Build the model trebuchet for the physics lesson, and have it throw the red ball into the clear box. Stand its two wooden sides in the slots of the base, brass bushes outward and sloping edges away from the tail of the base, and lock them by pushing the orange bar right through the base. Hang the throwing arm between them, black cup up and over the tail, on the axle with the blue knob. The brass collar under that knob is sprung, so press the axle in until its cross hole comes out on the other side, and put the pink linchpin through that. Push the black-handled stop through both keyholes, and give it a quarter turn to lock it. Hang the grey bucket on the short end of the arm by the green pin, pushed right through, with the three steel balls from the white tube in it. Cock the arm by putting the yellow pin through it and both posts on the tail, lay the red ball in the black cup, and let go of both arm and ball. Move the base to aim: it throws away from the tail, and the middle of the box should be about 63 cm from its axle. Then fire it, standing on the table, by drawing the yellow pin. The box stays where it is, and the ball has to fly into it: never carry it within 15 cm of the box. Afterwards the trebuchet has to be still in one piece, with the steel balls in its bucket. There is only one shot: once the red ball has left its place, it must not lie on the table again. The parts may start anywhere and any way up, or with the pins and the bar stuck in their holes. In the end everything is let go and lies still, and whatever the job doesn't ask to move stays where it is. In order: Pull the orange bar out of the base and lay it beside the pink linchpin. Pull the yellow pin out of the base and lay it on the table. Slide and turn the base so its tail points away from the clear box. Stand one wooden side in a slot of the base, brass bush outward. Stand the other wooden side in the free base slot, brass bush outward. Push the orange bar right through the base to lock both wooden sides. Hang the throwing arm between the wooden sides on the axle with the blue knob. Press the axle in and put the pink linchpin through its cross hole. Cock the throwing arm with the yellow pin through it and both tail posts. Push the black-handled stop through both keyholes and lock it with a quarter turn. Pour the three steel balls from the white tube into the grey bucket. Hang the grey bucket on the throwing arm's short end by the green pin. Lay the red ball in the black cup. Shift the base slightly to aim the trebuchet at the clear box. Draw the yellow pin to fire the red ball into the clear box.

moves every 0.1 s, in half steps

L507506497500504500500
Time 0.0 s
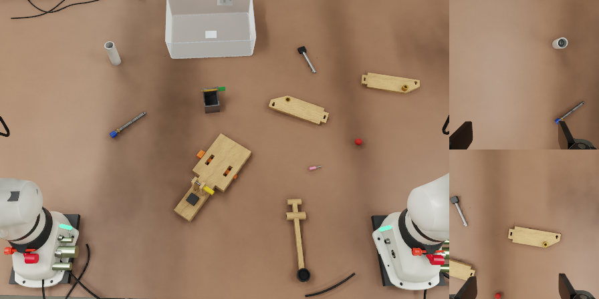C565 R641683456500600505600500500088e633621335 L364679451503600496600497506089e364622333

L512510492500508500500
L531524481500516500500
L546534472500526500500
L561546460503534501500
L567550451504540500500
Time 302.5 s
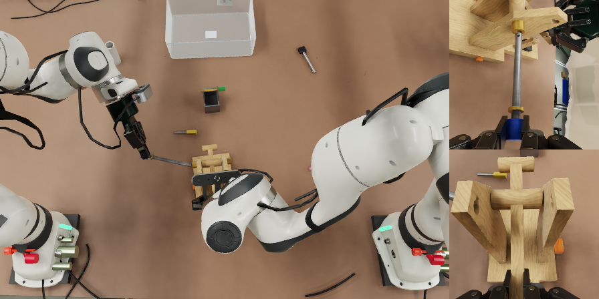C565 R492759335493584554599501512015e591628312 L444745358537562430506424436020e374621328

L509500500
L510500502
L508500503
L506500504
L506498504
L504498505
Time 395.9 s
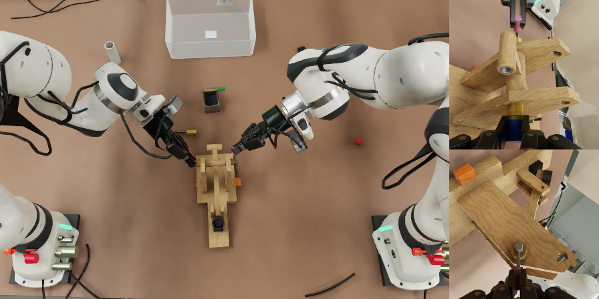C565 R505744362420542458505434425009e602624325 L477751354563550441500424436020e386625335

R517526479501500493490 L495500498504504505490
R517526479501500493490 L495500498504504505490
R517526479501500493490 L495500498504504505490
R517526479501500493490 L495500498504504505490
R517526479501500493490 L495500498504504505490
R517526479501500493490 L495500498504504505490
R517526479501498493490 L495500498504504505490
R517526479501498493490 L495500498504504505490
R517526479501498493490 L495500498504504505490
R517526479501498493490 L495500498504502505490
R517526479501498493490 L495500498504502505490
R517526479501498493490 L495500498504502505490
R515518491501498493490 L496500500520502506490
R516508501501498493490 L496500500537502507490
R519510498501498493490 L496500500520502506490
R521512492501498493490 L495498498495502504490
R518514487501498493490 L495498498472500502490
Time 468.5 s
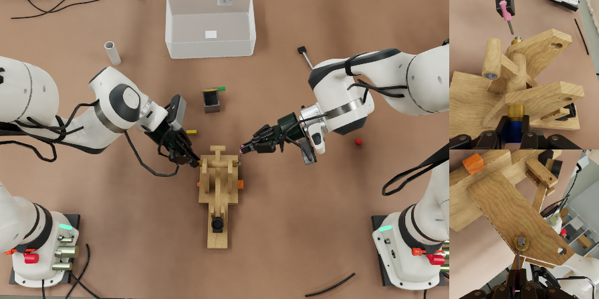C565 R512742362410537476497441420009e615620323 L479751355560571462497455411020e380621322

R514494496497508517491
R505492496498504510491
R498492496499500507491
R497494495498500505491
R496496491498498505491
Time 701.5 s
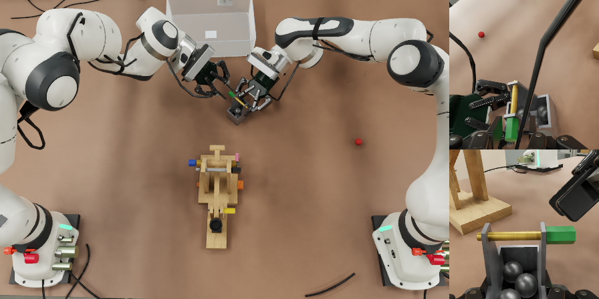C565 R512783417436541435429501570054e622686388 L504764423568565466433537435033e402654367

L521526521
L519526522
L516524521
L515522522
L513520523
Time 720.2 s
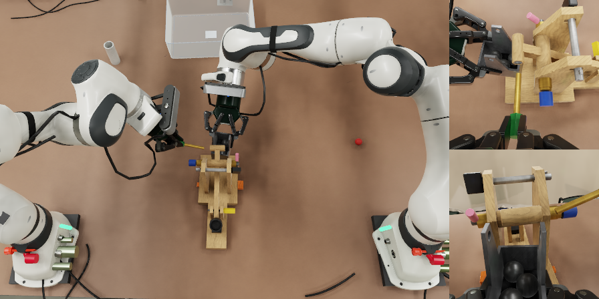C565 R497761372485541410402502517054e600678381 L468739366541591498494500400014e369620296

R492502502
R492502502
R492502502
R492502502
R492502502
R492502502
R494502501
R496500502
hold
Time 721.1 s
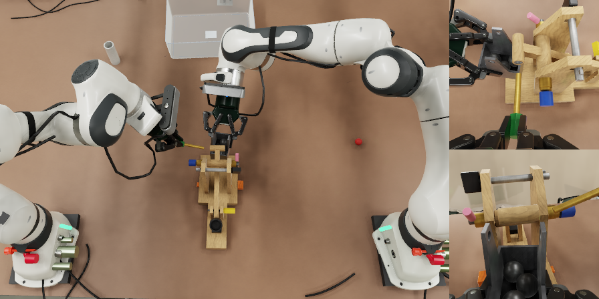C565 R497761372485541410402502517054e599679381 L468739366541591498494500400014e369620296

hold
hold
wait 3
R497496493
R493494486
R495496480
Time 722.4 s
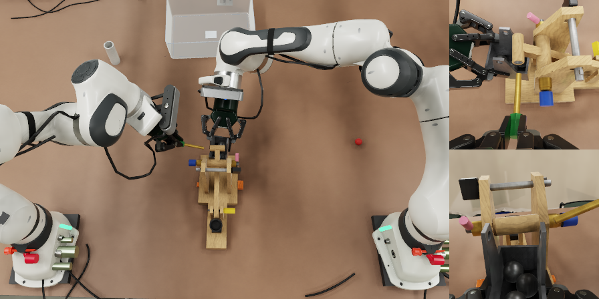C565 R496760369486539409401502516054e599679380 L468739366541591498494500400014e369620296

R496504491504504500490
R493504494504504500490
R491504495504502500490
R489504496
R490504494504498500490
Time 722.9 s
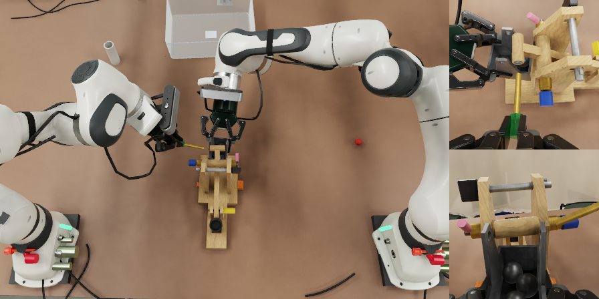C565 R495760368487539409401502515054e598679380 L468739366541591498494500400014e369620296

R491504495504494500490
R493504494504490500490
R496506495504486500490
R500510496506482499490
R504512494505480497490
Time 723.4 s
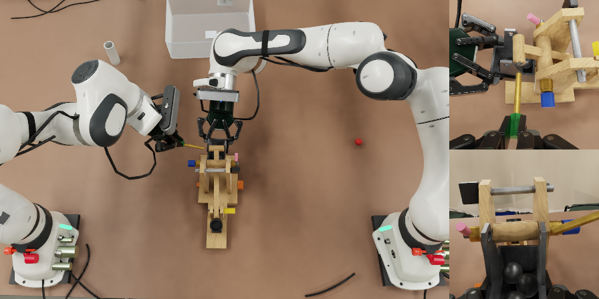C565 R494759366491539408400500510054e595680379 L468739366541591498494500400013e369620296

R506512489504482498490
R508512483503482496490
R509514481501486497490
R509514476501488497490
R510514475500490496490
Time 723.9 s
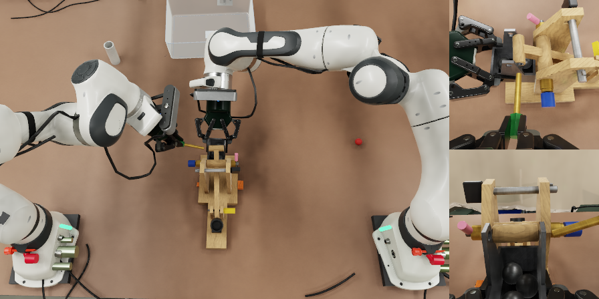C565 R493759367496540408400499504054e592683378 L468739366541591498494500400013e369620296

R510514475502490495490
R510514475502492495490
R510514475502492495490
R510516475502492495490
R510516475502492495490
R510516475502492495490
R510516475502492495490
R510516475502492495490
R510516475502492495490
R510516475502492495490
R510516475502492495490
R510516475502492495490
R510516475502492495490
R510516475502492495490
R509516478502492495490
R509516482502492495490
R509516491502492495490
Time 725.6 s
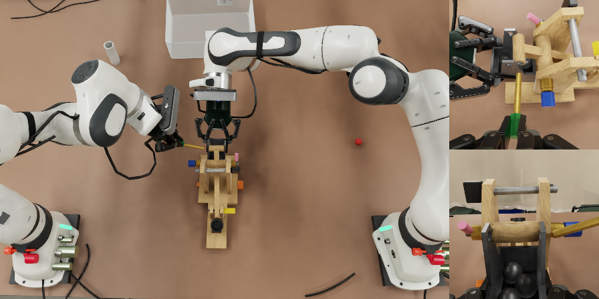C565 R494759367497540409400499503054e592683378 L468739366541591498494500400013e369620296

R510514502502492495490
R510514511500494496490
R508514516
R503514525503502496490
R503512534504510498490
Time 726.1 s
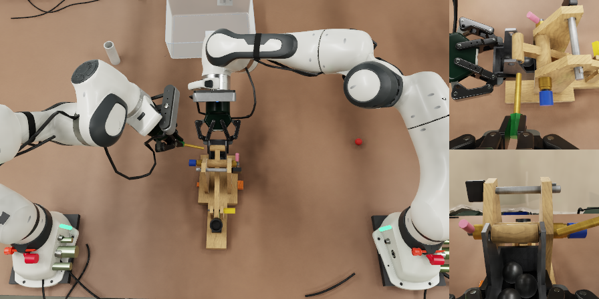C565 R494760366500538408400500501054e590686377 L468739366541591498494500400013e369620296

R504508538504516498490
R503504534504514498490
R501504530504520498490
R499502525501526497490
R498500519501526497490
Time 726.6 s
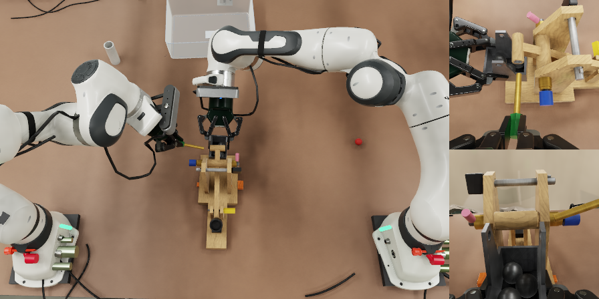C565 R495761370493538408400500507054e593686379 L468739366541591498494500400013e369620296

R502496514501524497490
R503492512503518496490
R503488507505514496490
R502488504505510496490
R500490504505510496490
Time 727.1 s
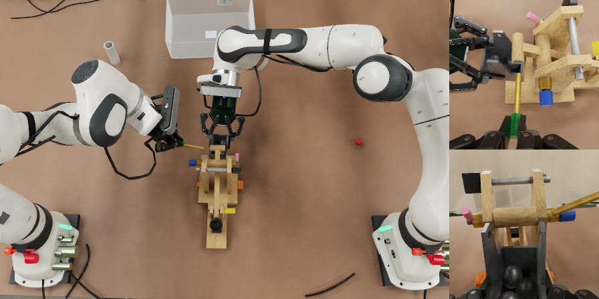C565 R495761372488537408401500513054e596684380 L468739366541591498494500400013e369620296

R498492505505508496490
R502492504503506496490
R504496500
R505500496
R502504495
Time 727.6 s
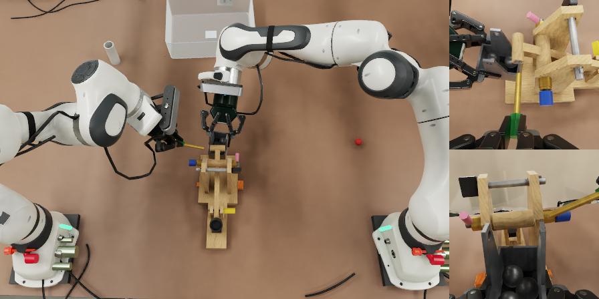C565 R495760372486539409401502516054e598681380 L468739366541591498494500400013e369620296

R500504496
R497502499
hold
R496500502
R496500502
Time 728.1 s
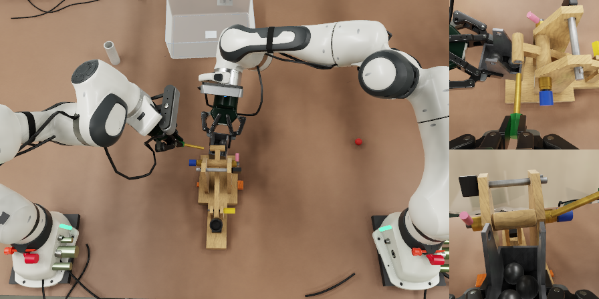C565 R495760372486539409401502516054e598680380 L468739366541591498494500400013e369620296

R496500502
R496500502
R497500504
R500502500
R501504497500502500490
R502504490
R503504483
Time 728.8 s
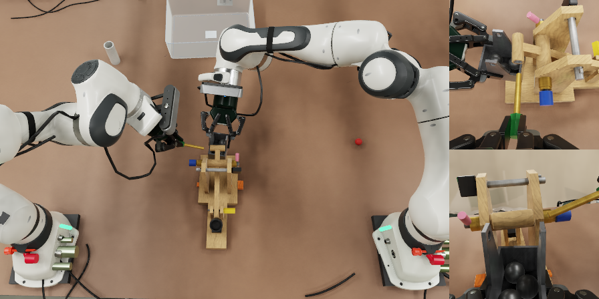C565 R495760372485539409401502517054e598680380 L468739366541591498494500400013e369620296

R506504480
R507502477
R509498481
R508498485
R506496490
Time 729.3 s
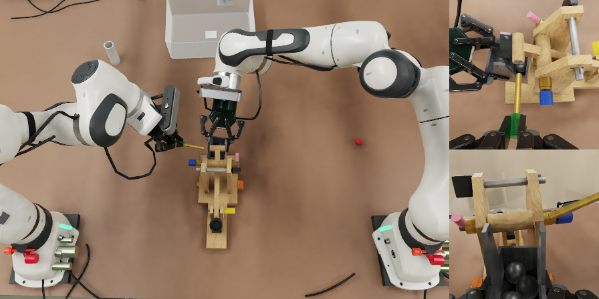C565 R494761369485539409401502517054e598680380 L468739366541591498494500400013e369620296

R503496492
R500496491500498500490
R500498491500496500490
R499498489500492500490
R499498487500488500490
R499498485500482500490
R503500483500478500490
R506502480499476498490
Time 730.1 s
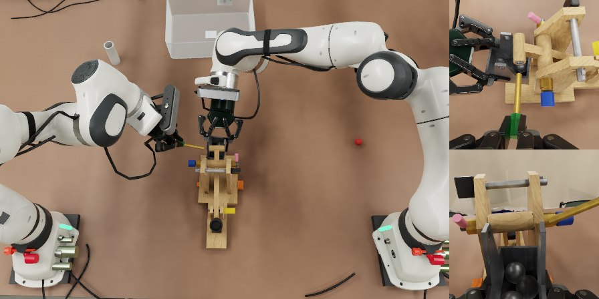C565 R493760369488540409401501513054e596681379 L468739366541591498494500400013e369620296

R505504478497474499490
R505504473497476499490
R506504471496478500490
R507504468496480500490
R508502470497482499490
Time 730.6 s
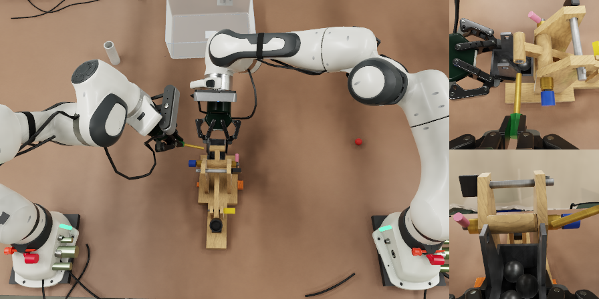C565 R493761367495540408400501506054e592684378 L468739366541591498494500400013e369620296

R508500474497486499490
R510500473497488499490
R510500473495488498490
R510500473495488498490
R510500473495488498490
R510500473495488498490
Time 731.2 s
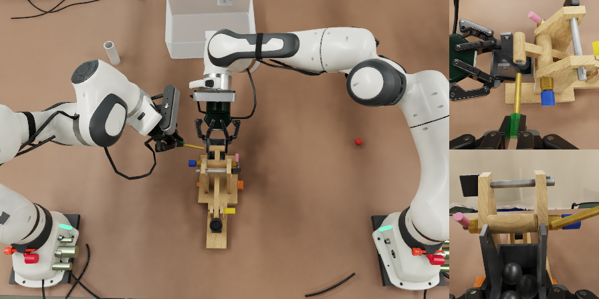C565 R493761367496540409400501504054e591684378 L468739366541591498494500400013e369620296

R510500473495488498490
R510500473495490498490
R510500473496490497490
R510500473496490497490
R510500473496490497490
R510500473496490497490
R510500473496490497490
R510500473496490497490
R510500473496490497490
R509500478496490497490
R509500482496490497490
R509500491496490497490
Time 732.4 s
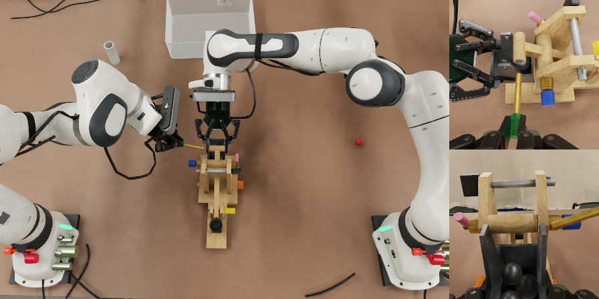C565 R493761367497540409400501504054e591685377 L468739366541591498494500400013e369620296

R510500502495490498490
R510502502495492498490
R510502511497496499490
R509504515
R509504520501500497490
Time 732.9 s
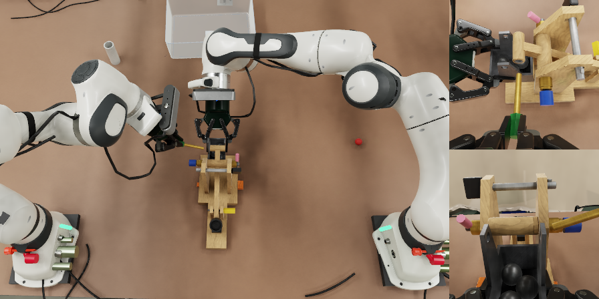C565 R494760368499539408400501502054e590687377 L468739366541591498494500400013e369620296

R509504524505508497490
R510506526509514496490
R513506527512522497490
R516502524514526496490
R519496517512524497490
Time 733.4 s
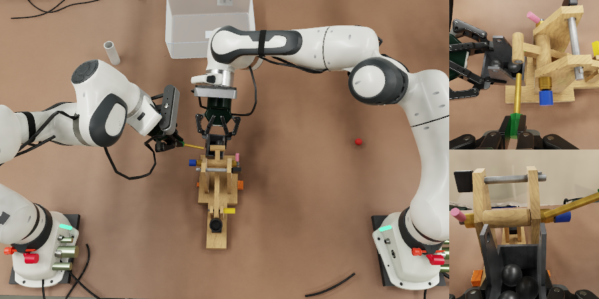C565 R493761372490542410401500511054e593683378 L468739366541591498494500400013e369620296

R522494509511518495490
R521496503508512494490
R518498500506508495490
R513500499505506496490
R510502502504506498490
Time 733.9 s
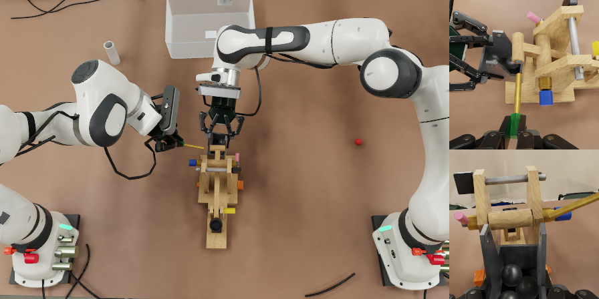C565 R494760372487545412401501516054e598677379 L468739366541591498494500400013e369620296

R509502505504506498490
R510500506
R507498506
R504498503
hold
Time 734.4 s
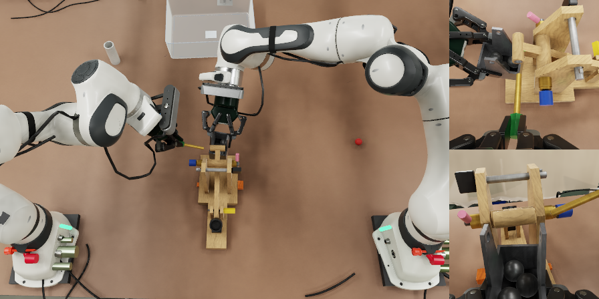C565 R496760372485546413402502518054e600675380 L468739366541591498494500400013e369620296

hold
R496502500
R496502502
R496502502
R496502502
R496502502
R496502502
R496502502
R497502499498500501490
R498504496494500501490
R498504492
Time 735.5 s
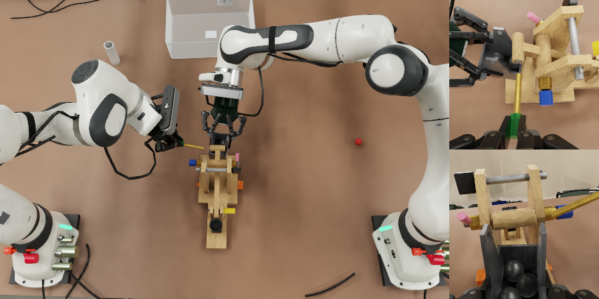C565 R496760372485546412402502518054e600674379 L468739366541591498494500400013e369620296

R500504487
R499502485
R500502482
R500502482
R499502485
